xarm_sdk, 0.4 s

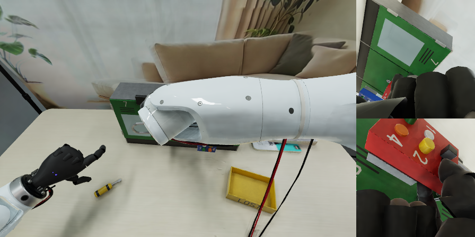R 524 66 236, 3 28 -96, -100 1 -2, 22, tips -5 -137 190, -3 -165 188, -20 -127 109, -5 -129 101, 11 -124 92. L 441 290 170, 66 -24 -71, 58 -45 68, 95, tips -65 75 187, -56 184 194, -34 122 110, -15 126 104, -3 128 97. Camera 161 -12 613, 71 1 -70, 0 -100 -1
right.set_servo_cartesian([524.3, 66.4, 236.3, -178.6, 16.1, -90.3])
right.set_gripper_position(196)
right.move_thumb(-4.8, -137.0, 189.5)
right.move_index(-3.4, -165.5, 188.3)
right.move_middle(-19.8, -126.9, 109.2)
right.move_ring(-4.9, -128.9, 101.0)
right.move_little(11.0, -124.3, 92.2)
left.set_servo_cartesian([441.5, 289.6, 169.9, 136.2, -9.3, 60.8])
left.set_gripper_position(850)
left.move_thumb(-64.7, 74.9, 187.5)
left.move_index(-56.0, 184.0, 194.3)
left.move_middle(-33.5, 122.3, 109.8)
left.move_ring(-14.8, 126.0, 104.5)
left.move_little(-2.8, 128.1, 97.1)

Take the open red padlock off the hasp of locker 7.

right.set_servo_cartesian([505.2, 65.1, 235.7, -178.5, 15.9, -90.3])
right.set_gripper_position(0)
right.move_thumb(-5.3, -137.1, 189.7)
right.move_index(-3.5, -165.7, 188.4)
left.set_servo_cartesian([441.5, 289.3, 170.1, 136.1, -9.3, 60.8])
